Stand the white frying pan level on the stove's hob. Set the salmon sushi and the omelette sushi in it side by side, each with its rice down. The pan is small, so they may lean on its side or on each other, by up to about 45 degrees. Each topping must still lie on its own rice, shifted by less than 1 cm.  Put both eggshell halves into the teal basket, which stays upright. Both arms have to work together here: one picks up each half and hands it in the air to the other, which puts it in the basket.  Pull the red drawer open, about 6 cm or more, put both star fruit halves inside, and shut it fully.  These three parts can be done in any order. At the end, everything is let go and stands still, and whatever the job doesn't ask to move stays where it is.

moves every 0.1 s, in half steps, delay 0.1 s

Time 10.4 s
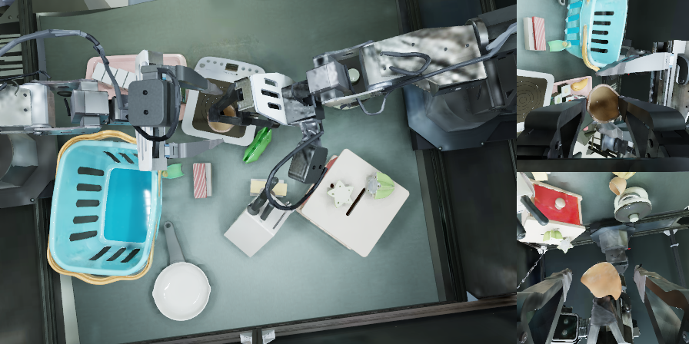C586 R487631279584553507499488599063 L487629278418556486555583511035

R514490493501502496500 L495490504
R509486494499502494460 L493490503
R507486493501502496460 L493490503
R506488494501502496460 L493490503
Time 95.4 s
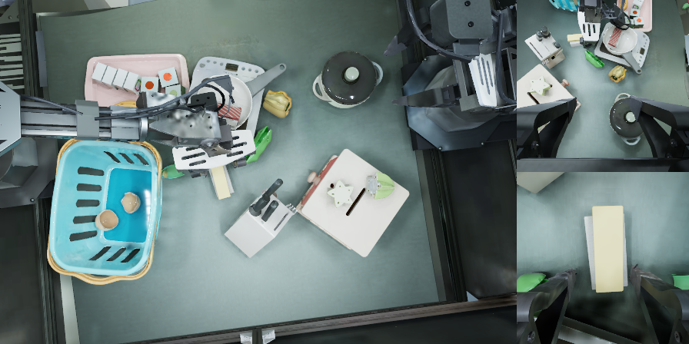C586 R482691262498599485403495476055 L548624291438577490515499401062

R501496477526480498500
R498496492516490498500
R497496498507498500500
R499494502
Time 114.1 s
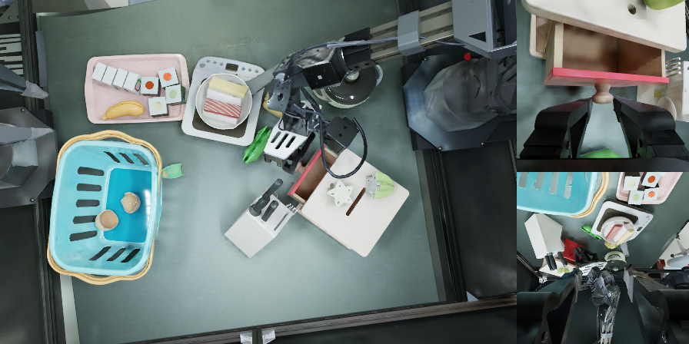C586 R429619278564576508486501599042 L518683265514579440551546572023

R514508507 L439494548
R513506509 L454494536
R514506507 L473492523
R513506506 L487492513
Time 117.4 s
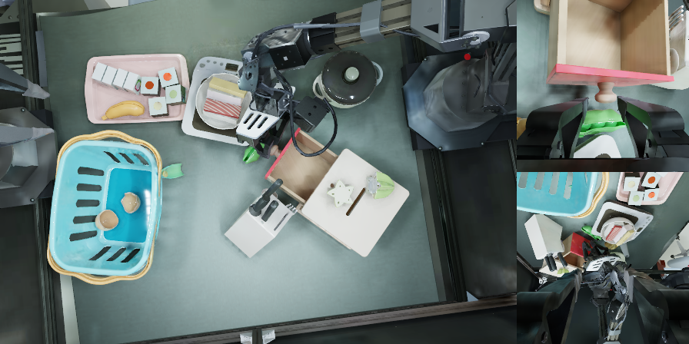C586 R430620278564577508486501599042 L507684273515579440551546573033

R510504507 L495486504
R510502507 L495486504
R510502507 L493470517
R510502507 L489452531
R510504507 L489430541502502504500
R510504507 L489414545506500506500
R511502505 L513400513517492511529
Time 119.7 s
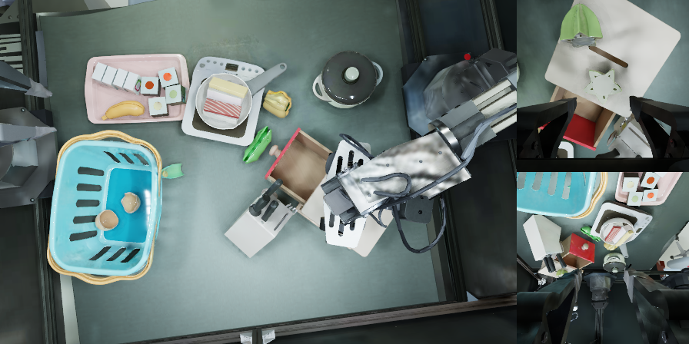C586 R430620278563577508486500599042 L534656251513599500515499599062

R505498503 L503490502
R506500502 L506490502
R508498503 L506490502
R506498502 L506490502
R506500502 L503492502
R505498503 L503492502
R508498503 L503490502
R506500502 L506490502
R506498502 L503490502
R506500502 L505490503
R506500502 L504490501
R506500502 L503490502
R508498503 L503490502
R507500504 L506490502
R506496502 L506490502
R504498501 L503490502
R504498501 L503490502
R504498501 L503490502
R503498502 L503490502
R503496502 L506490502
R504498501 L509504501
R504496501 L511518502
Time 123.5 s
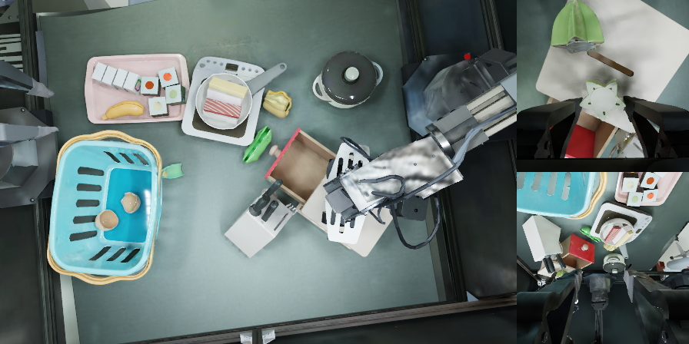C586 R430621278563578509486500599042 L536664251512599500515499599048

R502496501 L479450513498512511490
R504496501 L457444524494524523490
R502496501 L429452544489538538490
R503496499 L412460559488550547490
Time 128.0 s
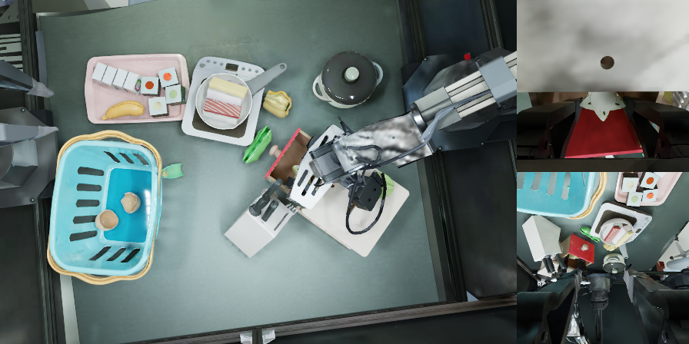C586 R430620279563578509486500599042 L521679262483598495551513585048

R503496499 L503502499502500501514
R502496501 L503502499502500501505
R503496502
R502496501
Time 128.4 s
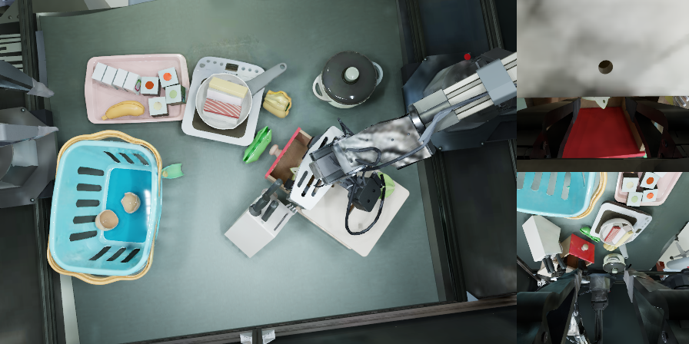C586 R430620279563578509486500599042 L521680262483598496552513585052

R503496499
R503496499
hold
hold
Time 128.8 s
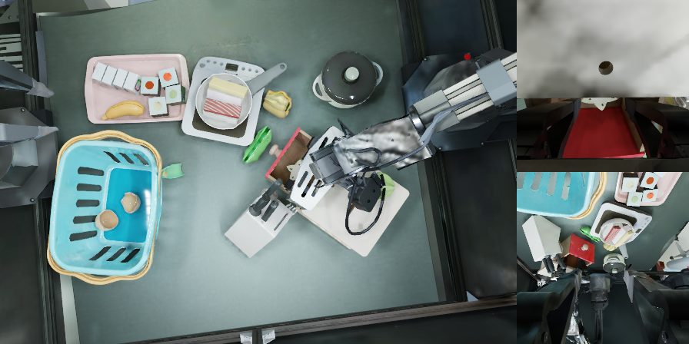C586 R430621279562578509486500599042 L521680262482598496551513585051

R503494502
R502496501
R503496499
R503496499
R502496501
R502496501
R503496499
hold
R503496499
R503496502
R503496499
R503496499
hold
R503496502
R502496501
R502496501
R503496499
R502494501
R502494501
R502496501
R503496499
R503496499 L500480500
R503496499 L500460500
R502496501 L497428498
R502496501 L492402494
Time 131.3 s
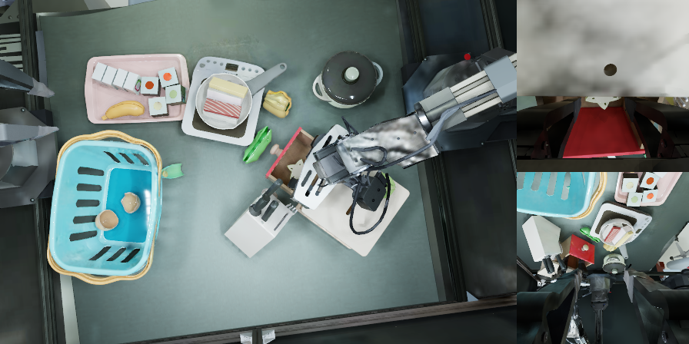C586 R431621279562578509486500599042 L523677263484599497552511585051

R502496501 L501378491497498498500
L516368487496494492500
L548384482497488483512
R500496500 L572402479498484477512
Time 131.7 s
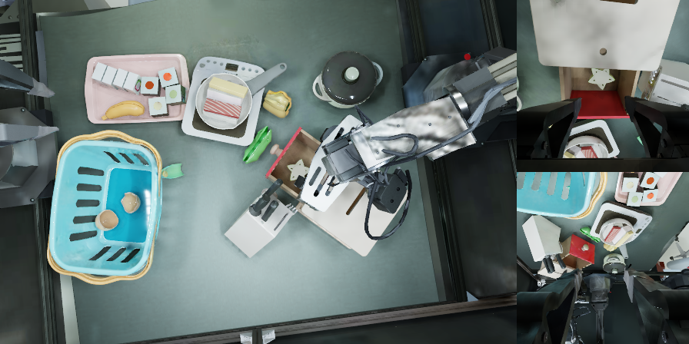C586 R431621279562578509486500599042 L526659262489599497551508585054

L601436472498480474506
L616460467498480474500
L606488468497484479500
L594512472499486480500
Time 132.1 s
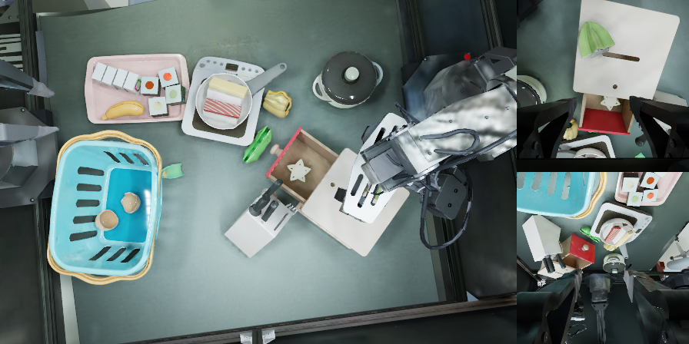C586 R431620279562578509486500599042 L543648259505600496543501590062

L561522478499492487500
L535524480499496494500
L514518486
L507508490
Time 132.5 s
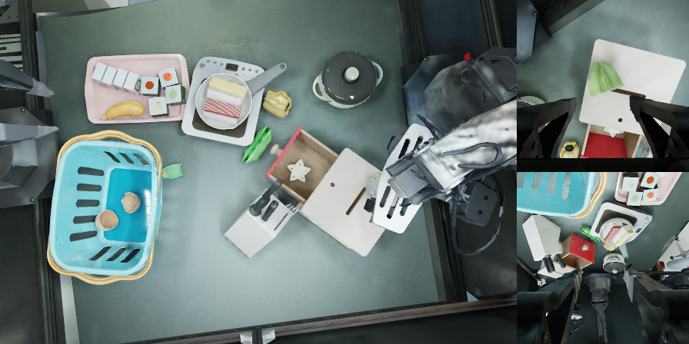C586 R431620279563578509486500599042 L554652256512599497539498592062

L502502494
L499500494
L497498493
L500500493
L499500494
L499500494
L499500494
L499500494
L499500494
L499500494
L499500494
L499500494
L499500494
L499500494
L499500494
L499500494
L499500494
L499500494
L498500496
L498500496
hold
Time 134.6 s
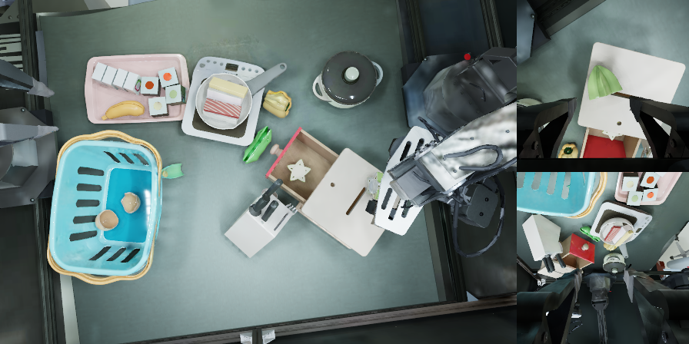C586 R431620279563578509486500599042 L554652255512599496539499592062

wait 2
L502516497500504500500
L502526497
L507538497500504500500
L507540500
L507538500
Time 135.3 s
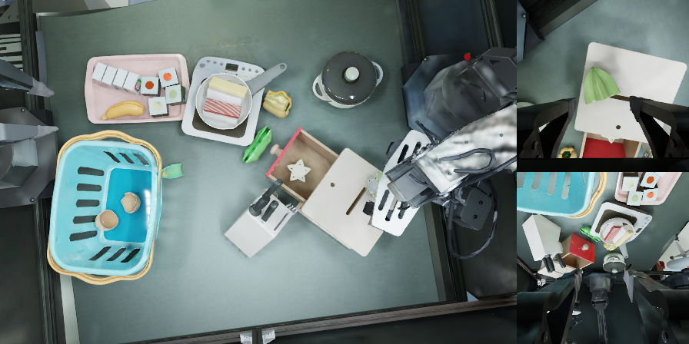C586 R431620279563577509486500599042 L554656254511599495541500591062

L507536500
L507532500
L509530501
L508520503
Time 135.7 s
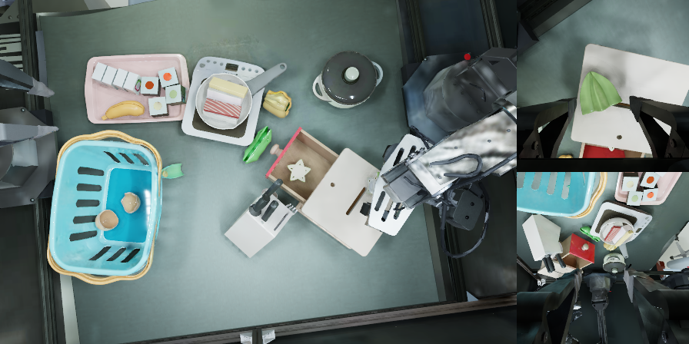C586 R431620279563577509486500599042 L555661253511599495541500591062

L505512503
L505508503
L504506505
L505506503502502497460
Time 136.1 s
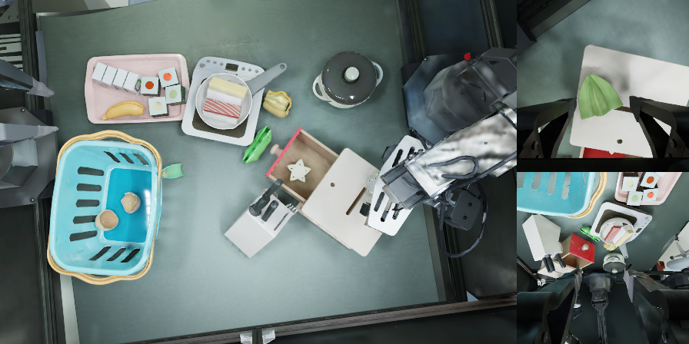C586 R431620279563577509486500599042 L555663253511599495541500591062

L505506503502502497460
L503504502501500498460
L502504504501500498460
L502504504501500498460
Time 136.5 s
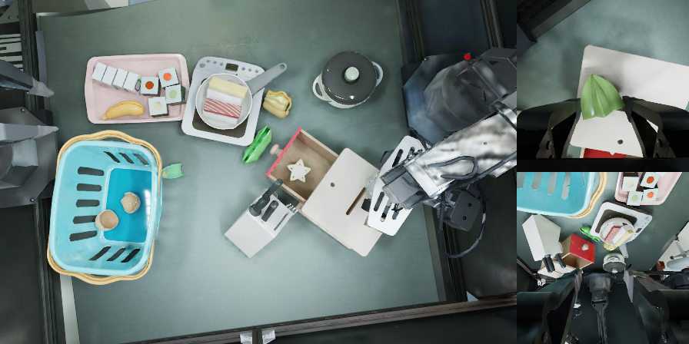C586 R431620279563577509486500599042 L555663253511599495542500591046

L502504504501500498460
L504484505
L503462507
L478438512498504503490
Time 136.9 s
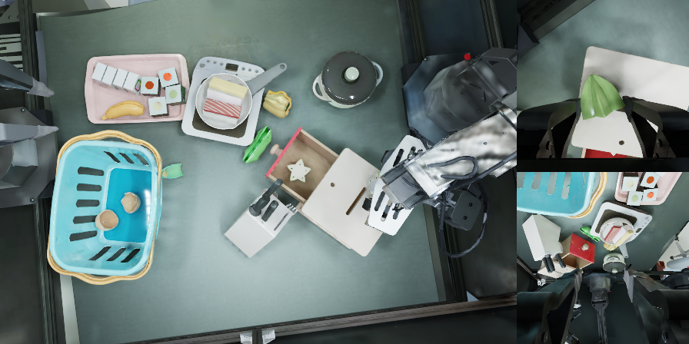C586 R431620279563577509486500599042 L556662254512599496541499591046

L453424516494508506490
L409438531492516509490
L377454543489520512490
L361480549489524512490
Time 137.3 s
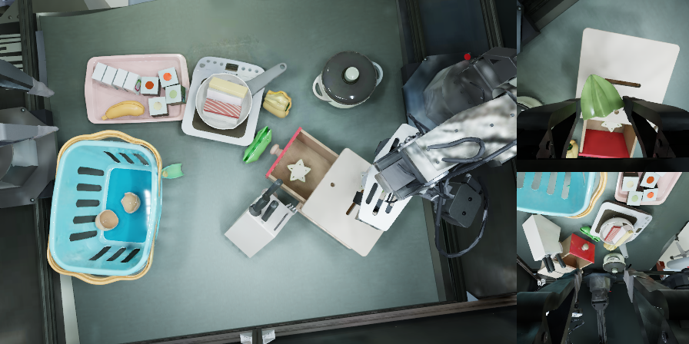C586 R431620279563577509486500599042 L546652256509599492546503589046

L359496548489524512490
L382516539491518510490
L408532532492514509490
L447538518496508507490
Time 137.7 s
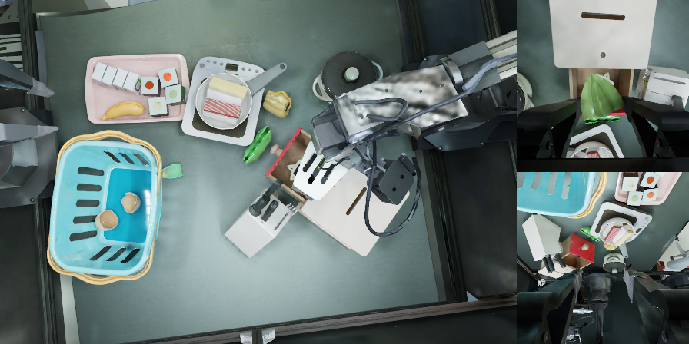C586 R431620279563577509486500599042 L525653264502599486557510582046

L473536508497504505490
L489522505
L500512507
L502504508
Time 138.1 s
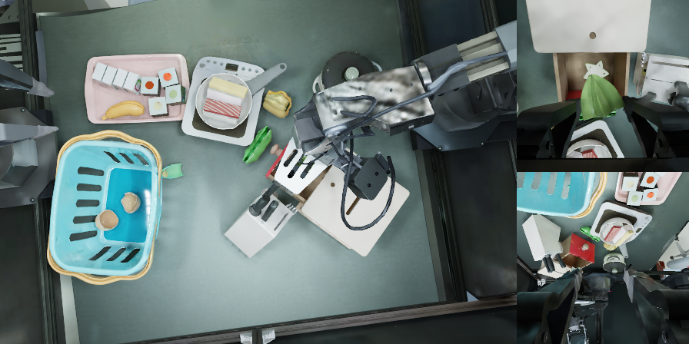C586 R431620279563577509486500599042 L519658265499599484559514580046

L502502508
L502502508
L502502508
L502502508
L502502508
L502502508
L502502508
L502502508
L502502508
L502502508
L502502508
L502502508
L501500510
L502502508
L502502508
L502502508
L502502508
L502502508
L500500507
hold
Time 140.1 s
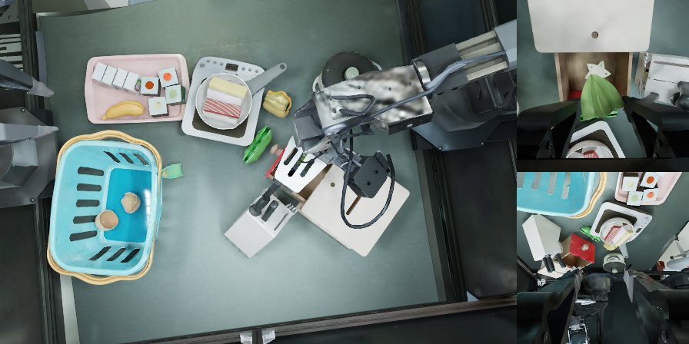C586 R431620279563577509486500599042 L520659265499599484559513580046

hold
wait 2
L498514499
L498530499
L497550498499498502490
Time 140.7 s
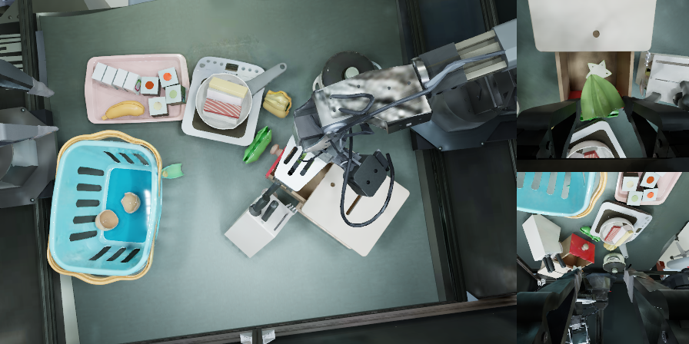C586 R431620279563577509486500599042 L519660266499599484559514580046

L497566498497498501490
L497566498
L496562499497500501490
L497556501
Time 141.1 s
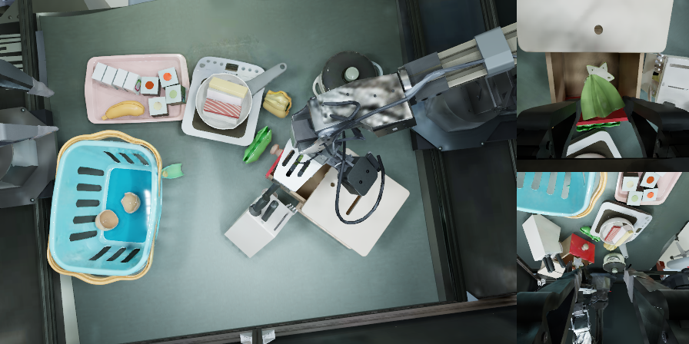C586 R431620279563577509486500599042 L519669265498598482557516580046

L499550502
L500542500
L500538500
L499524502
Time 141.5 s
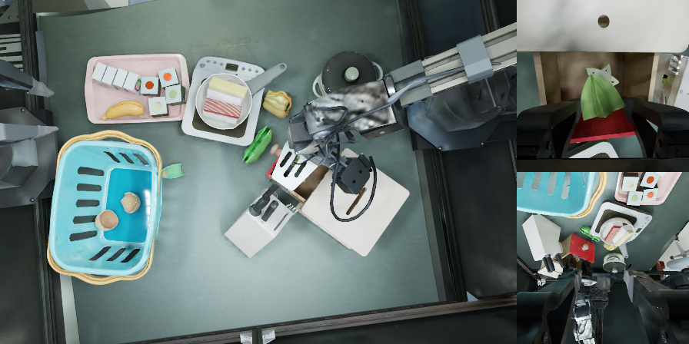C586 R431620279563577509486500599042 L518677265497598481557517580046

L500512500
L502506501501500498514
L503508499501500498505
L502508501
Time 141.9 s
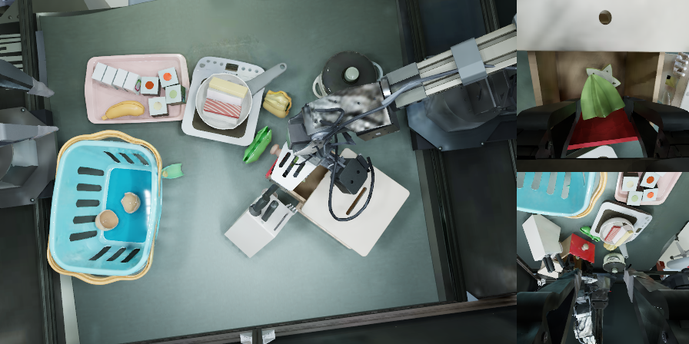C586 R431620279563577509486500599042 L518679265497598481557517580050

L503506499
L503506502
L503506499
L503506499
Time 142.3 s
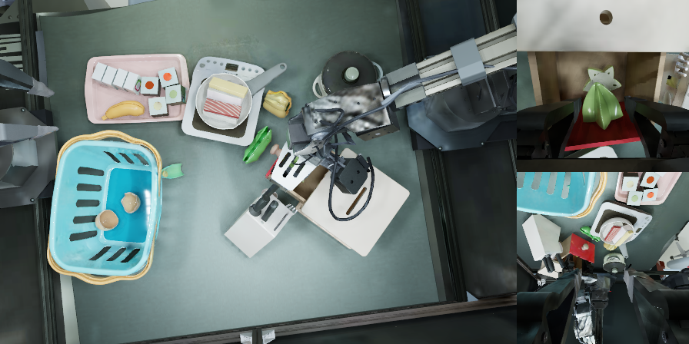C586 R431620279563577509486500599042 L518679265497598482557517580050

L502504501
L502504501
L502504501
L502504501
L502504501
L502506501
L502504501
hold
L503506499
L502504501
L503506499
L502504501
hold
L502504501
L502504501
L502506501
hold
L502504501
L502504501
L502504501
L501504498
L502504501
L503484499
L504462498
L500422500491498496495
L494390501482496495495
L477394520474494492500
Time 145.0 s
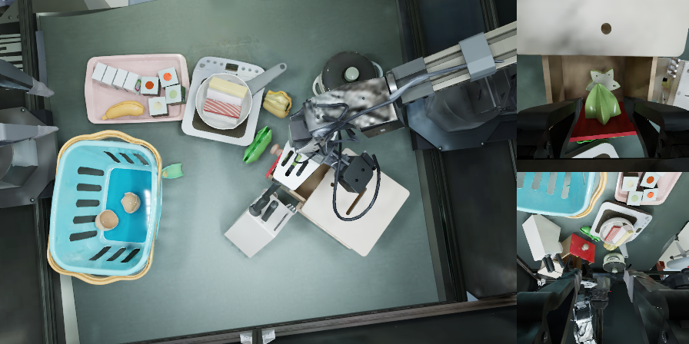C586 R431620279563577509486500599042 L520672266501598479557516581047

L465410537469492489500
L449448557462490484500
L442480572460490480500
L449528562460490478500
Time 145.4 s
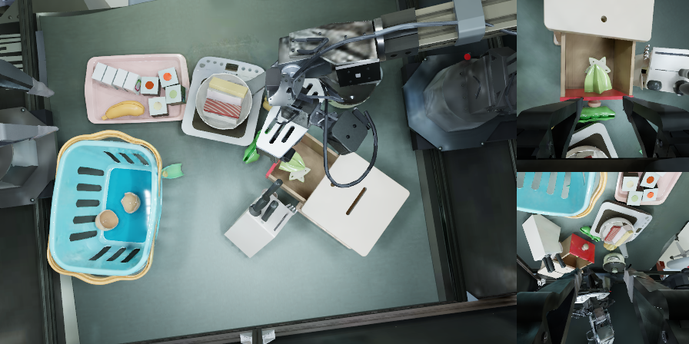C586 R431620279563577509486500599042 L514660273511591461553527580046

L459562547458490479500
L473578511465490484500
L482582488473492487500
L498562467486494493500
